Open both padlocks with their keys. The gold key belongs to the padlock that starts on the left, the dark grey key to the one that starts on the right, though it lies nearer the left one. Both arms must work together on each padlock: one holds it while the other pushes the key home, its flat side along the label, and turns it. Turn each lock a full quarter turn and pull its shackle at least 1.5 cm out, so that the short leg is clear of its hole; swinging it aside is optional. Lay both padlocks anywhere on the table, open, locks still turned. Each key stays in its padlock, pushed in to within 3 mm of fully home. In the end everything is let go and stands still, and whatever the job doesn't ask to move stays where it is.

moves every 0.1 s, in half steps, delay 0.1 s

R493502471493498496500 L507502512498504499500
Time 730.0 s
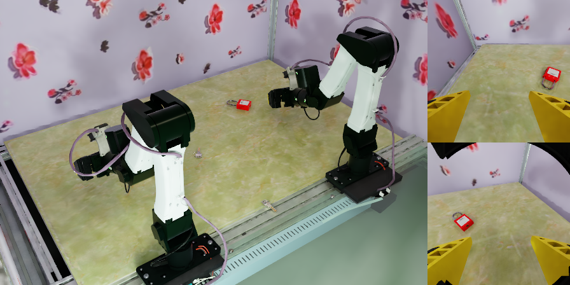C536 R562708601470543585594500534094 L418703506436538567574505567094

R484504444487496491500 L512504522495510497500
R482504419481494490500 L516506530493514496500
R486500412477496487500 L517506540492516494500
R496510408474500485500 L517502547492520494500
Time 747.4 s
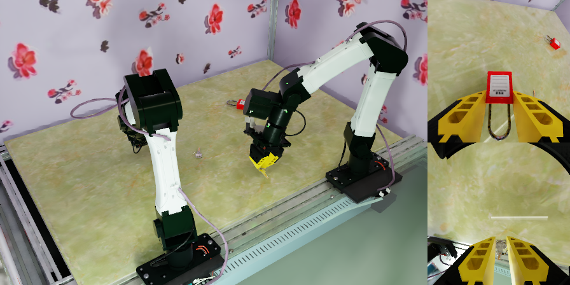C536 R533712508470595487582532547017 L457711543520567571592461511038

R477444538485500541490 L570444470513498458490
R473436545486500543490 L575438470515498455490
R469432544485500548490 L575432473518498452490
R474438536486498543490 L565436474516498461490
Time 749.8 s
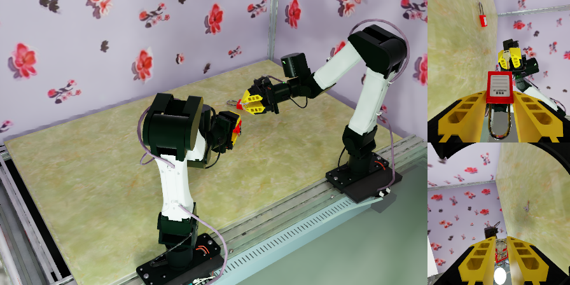C536 R523686552405522479524597494017 L520687524558518580510402515038

R498444506505498525490 L522434524522486474490
R501450503508498520490 L521434523521488475490
R502458501509498515490 L517434521522490478490
R502464501508498513490 L512436518520492480490
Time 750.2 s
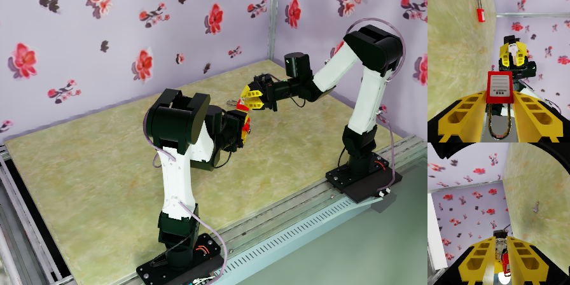C536 R522682553403515480516598492017 L525686526556514582501401516038

R502468501507498512490 L509438515521492483490
R502470501507498512490 L510444514518494483490
R502470501507498512490 L511444512518494483490
R502476501506498509490 L511446512518494483490
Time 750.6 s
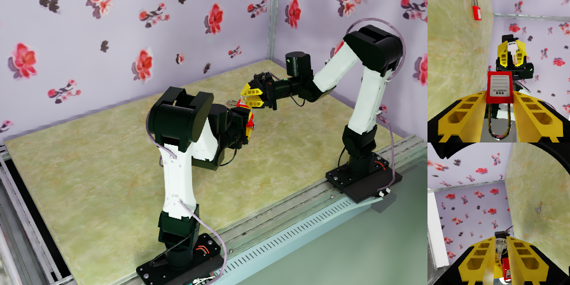C536 R522680553403512479514599492017 L528684528555511583497401514038

R503482499504500508490 L506446509519496486490
R503488499 L502448508519496486490
R501492498 L497450505518496488490
R500494500 L497450505518496488490
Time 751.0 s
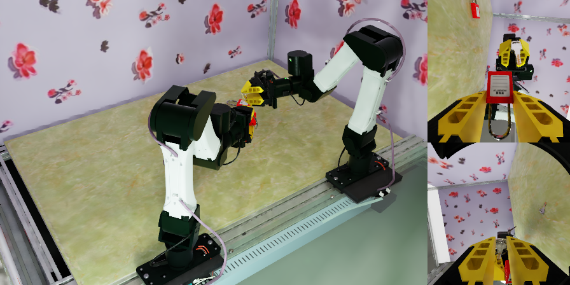C536 R522678553403509479511599494017 L529683529554509583495401514038

R500496500 L498452503517498489490
L498452503518498490490
L499454502517498492490
L499462502514498493490
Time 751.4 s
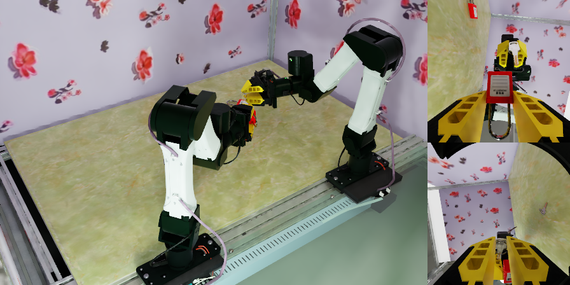C536 R522678553403509479510599494017 L529681529554506584493401512038

L499470502511498495490
L500480500507500497490
L500488500
L499494497
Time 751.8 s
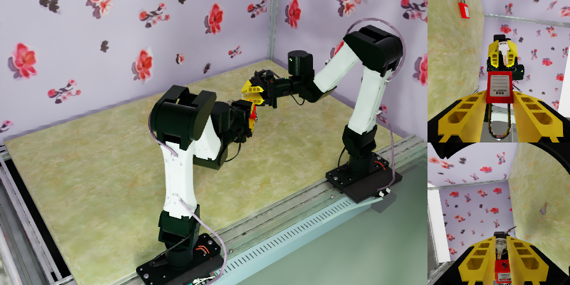C536 R522678553403509479510599494017 L529678530553501585490401507038

L499496497
L499496497
L499496497
L499496497
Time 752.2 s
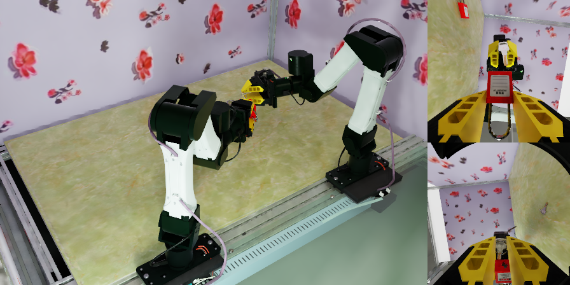C536 R522677553403509479510599495017 L529677530553500585490401507038

hold
hold
L500506500
L500508500
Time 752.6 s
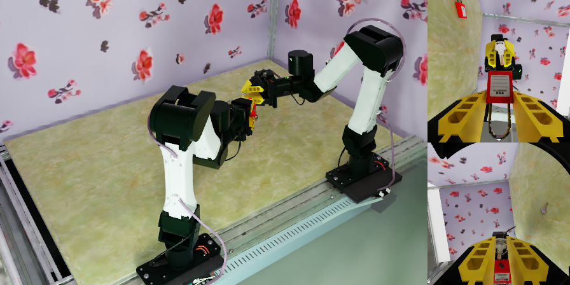C536 R522677553403508479510599495017 L529676530553499585490401505038

L500508500
R501500498504500501490 L500508500
R502500497509500504490 L500508500
R504500493516498505490 L500506500
R504500493519498508490 L500506500
R501496491516498508490 L500506500
R499494490513498506490 L500506500
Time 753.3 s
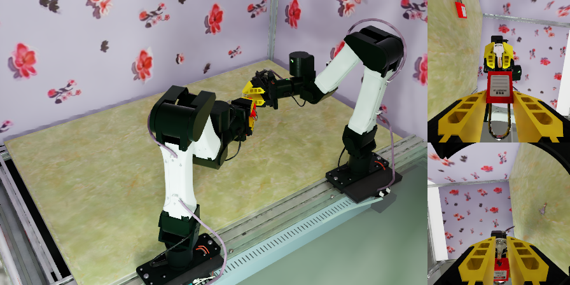C536 R523678552402508479509600498017 L529676530553499585490401506038

R499494490511498505490 L500506500
R500494493509500504490 L500504500
R499496494508500503490
R498498496505500503490
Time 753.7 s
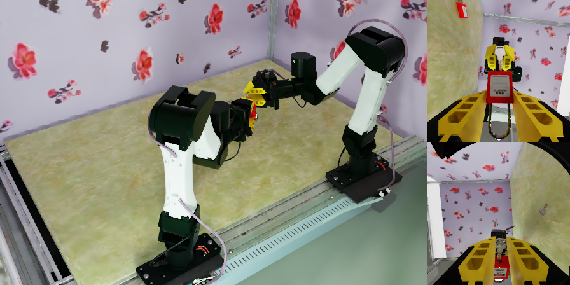C536 R524678551402507479507600501017 L529677530553500585490401506038

R495498497505498503490
R495498497
R495500497
R497502498
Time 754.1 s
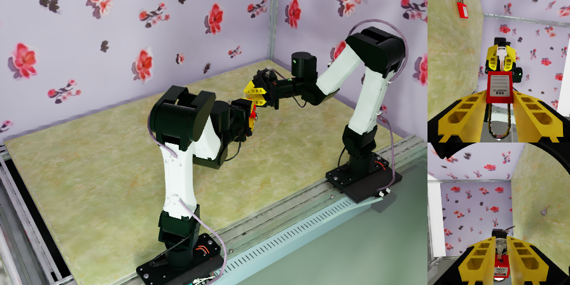C536 R524677551402506479506600502017 L529677530553500585490401506038

hold
R497504501
R499504497
R500506493
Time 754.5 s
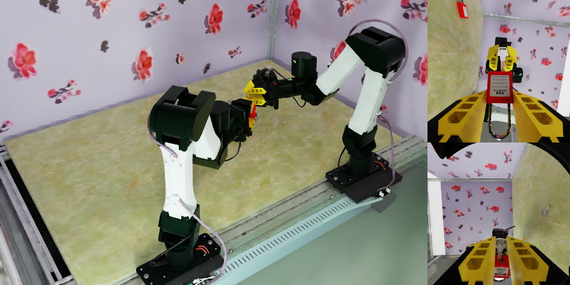C536 R524676550402506479505600504017 L529677530553500585490401506038

R502506489
R503504488
R505502484
R505496484
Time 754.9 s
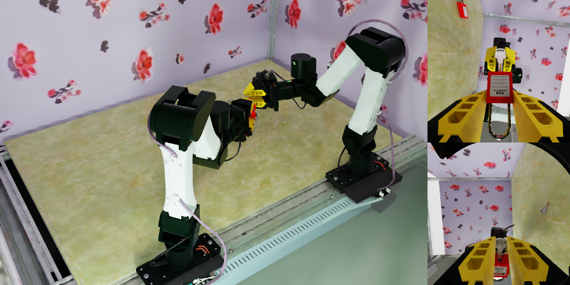C536 R523678549403506478506600503017 L529677530553500585490401507038

R506492487
R504490493
R503492495
R502494497
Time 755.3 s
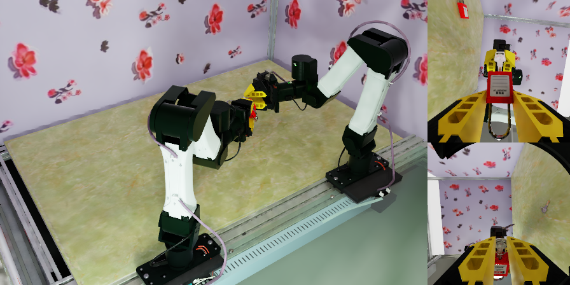C536 R524678547403506478506600503017 L529677530553501585490401507038

R502494497
R504494498
R504494498
R501496498
hold
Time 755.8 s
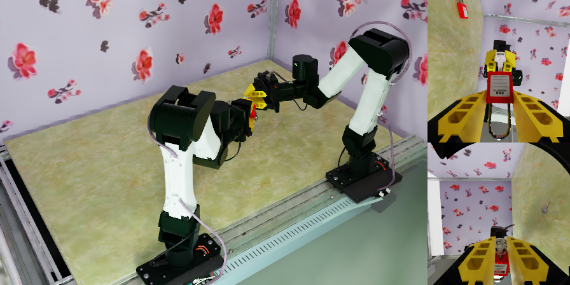C536 R524677547402506479506600504017 L529677530553500585490401506038

hold
hold
R502498489
R503498481
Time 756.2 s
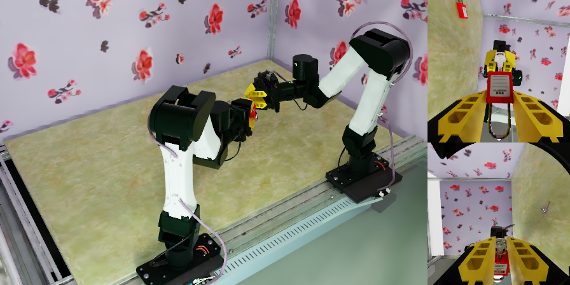C536 R524677547402506480506600504017 L529677530553500585490401506038

R505498477
R504498479
R502500482 L500504500
R503502485 L500504500
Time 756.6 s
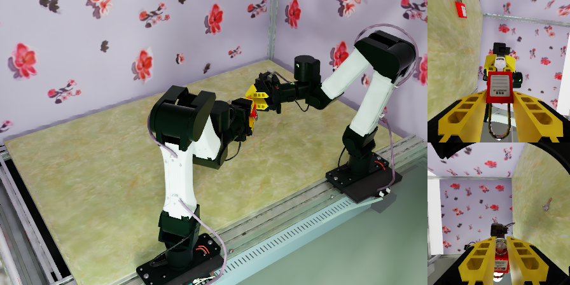C536 R525676544402506480505600505017 L529676530553499585490401506038

R502502489 L500506500
R501502491 L500506500
R501502491 L500506500
R501502491 L500506500
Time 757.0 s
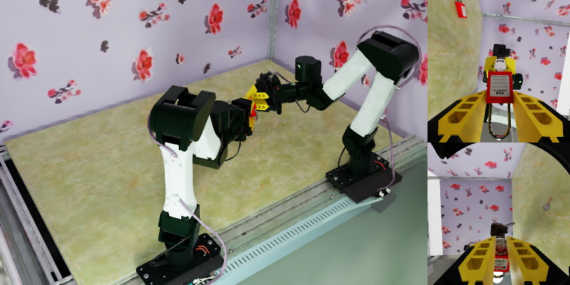C536 R525676543402506481505600505017 L529676530553499585490401505038

R499502490499496490490 L500506500496500509490
R499502490500496481490 L501506498493502517490
R498500492505494467490 L500504500491502532490
R496496495510490459490 L495500504489500546490
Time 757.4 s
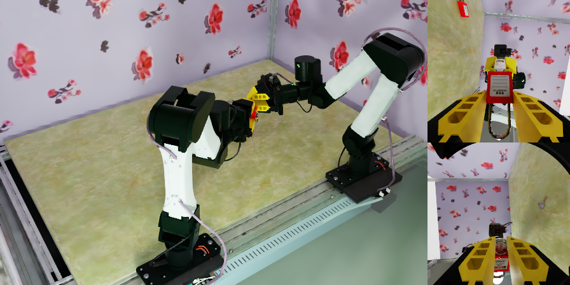C536 R526677543402512482511599504017 L529677529554503584494400507038

R496500495510490452490 L497506505486502553490
R501514491509490443490 L496518502482502560490
R506528487505492438489 L499528497478504562490
R511536491506494437500 L500522493481506562490
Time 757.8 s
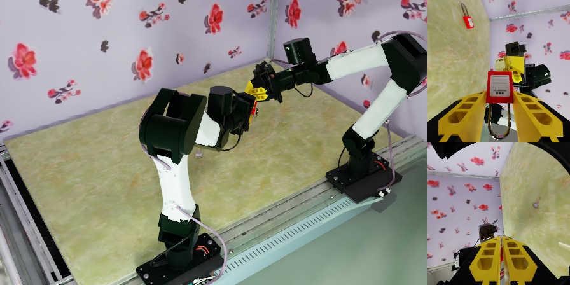C536 R523672543407531480529595512001 L529675531552519583517402512038

R515542495505496434500 L499510490484506561490
R500500500500500500500 L500500500500500500490
R500500500500500500500 L500500500500500500490
hold
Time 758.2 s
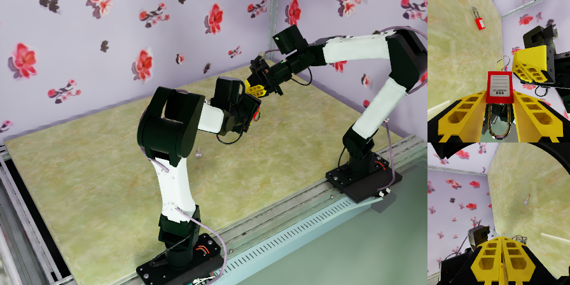C536 R523672541414546479544588517000 L530679530549536579536409520038

R492482504 L502490504
R493484507 L501488506
R493484507 L499488504
R496490507 L498488506
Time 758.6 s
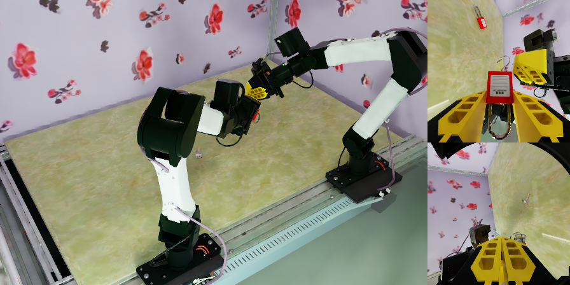C536 R523672541413545480542589517000 L530680529549536579535409520038

R498498503 L498488506
R500506500 L501488506
R499508497 L502488504
R499506497 L502488504
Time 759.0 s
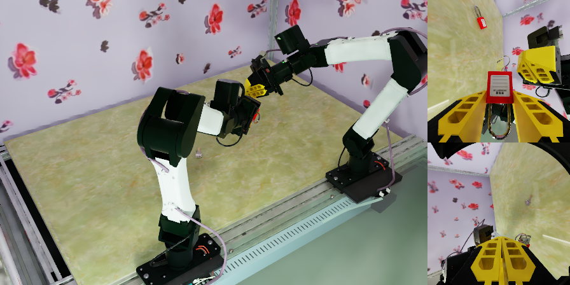C536 R523670541413544480541589518000 L530680529549536579535409520038

R500504500 L502488504
R500502500 L502488504
L502488504
L502488504
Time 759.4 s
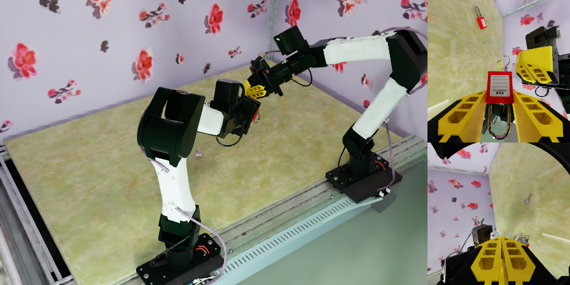C536 R523671541413545478542589517000 L530680530549536579535409520038

L502488504
L502490504
L502492501
L502496501
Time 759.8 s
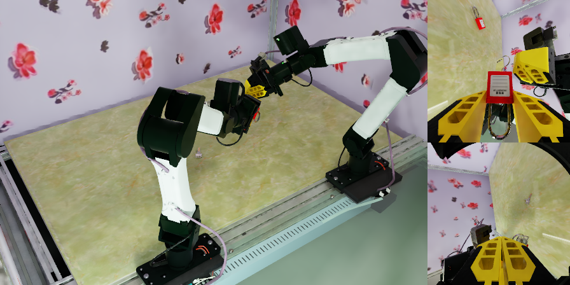C536 R523671541413545478542589517000 L530678530549535580535408519038

hold
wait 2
R506490506499500497500 L499508504503500507490
R512480510500500493500 L500516512506500513490
R522464524499498480500 L497530522511500524490
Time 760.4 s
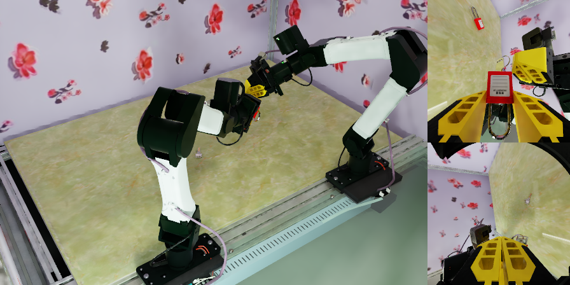C536 R523670541413545479542589517000 L530678530549534580535408518038

R532456531498496470500 L494544532514498533490
R532470531495494461530 L489552536517498540490
R534496520490492453530 L487550537519496544490
R532528514488490446520 L486544539524496544490
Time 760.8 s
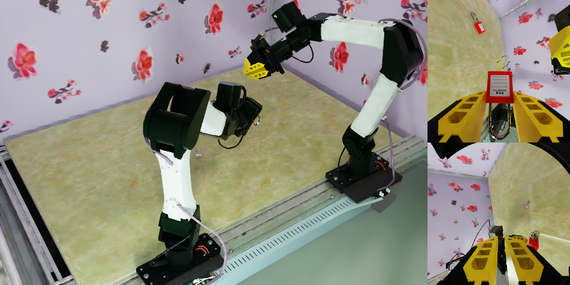C536 R523658550418553480549585520020 L530684534547536581547413512038

R531546515488492442500 L488540540524496544490
R531560518491494441500 L491540539524496544490
R533566519492496442500 L492538538525496545490
R533578522494496443500 L490540537525496545490
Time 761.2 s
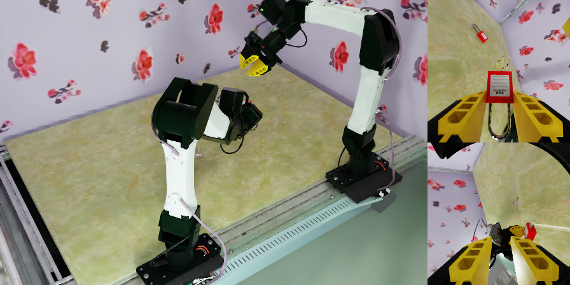C536 R523661554432568474565573520030 L529691539540537584563422504038

R534586525494496443500 L487542537525496545490
R531598523496496445500 L487540537522494543490
R528604519496496447500 L490536534521494540490
R526588512500496457500 L491526525518494534490
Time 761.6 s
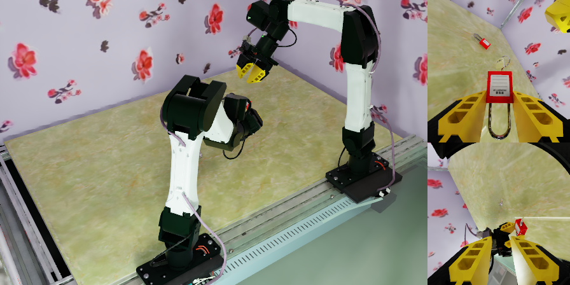C536 R523672560449581471579558521030 L529697545534535587577436496038

R523578508499496461500 L491524521516496530490
R522566507500496467500 L491522518513496528490
R519562503501496469500 L492522516511494524490
R518558498500496471500 L490524512507494522490
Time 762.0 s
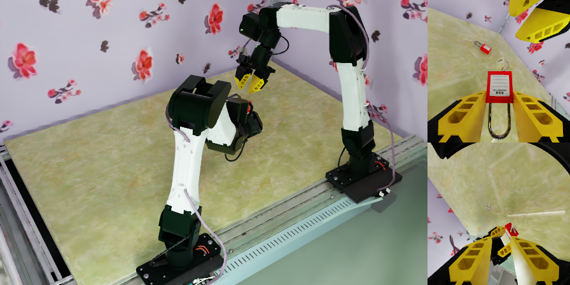C536 R524683564460587470586547521030 L529699548530532590584446491038

R517550497499496476500 L492524509505494518490
R515544495498496477500 L492524504503494517490
R515536495499498480500 L492524504503494514490
R513532494500498481500 L492526504503494514490
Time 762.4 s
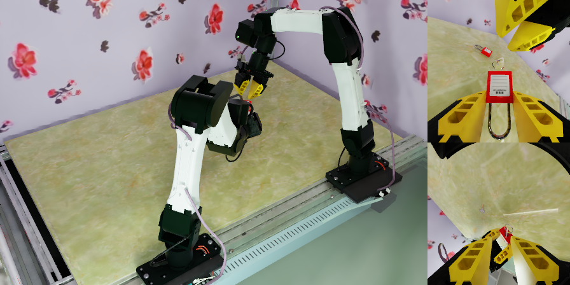C536 R525689565466589469589541522030 L528700550528530591587452489038

R514530493499498483500 L493530507503494517490
R513532492499498483500 L493532507504494519490
R512536493499498483500 L493534507504494519490
R512532493499498483500 L492528504503494517490
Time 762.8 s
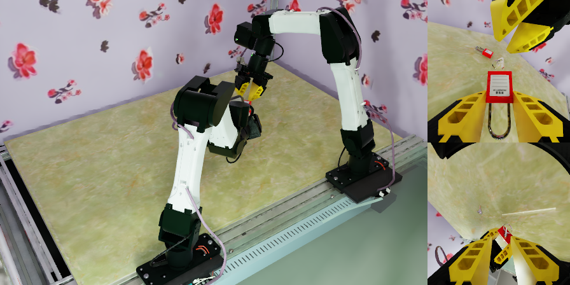C536 R525691565469590469589539522030 L528702551527529592589457488038

R512526493500498486500 L493522503501496513490
R512522493500498486500 L494518498499494509490
R510518492502498487500 L494516498498494506490
R510518492500498488500 L493520496498494506490
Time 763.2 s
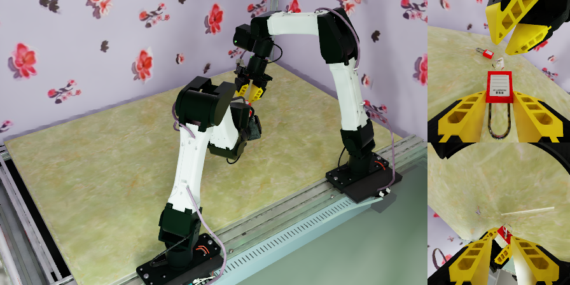C536 R525692565470590469590537522030 L528703552526528592591460487038

R511518491500498488500 L493520496498494506490
R512516493499500490500 L495520497497496505490
R512512493498500492500 L496518495497498505490
R511510495497502493500 L496512495
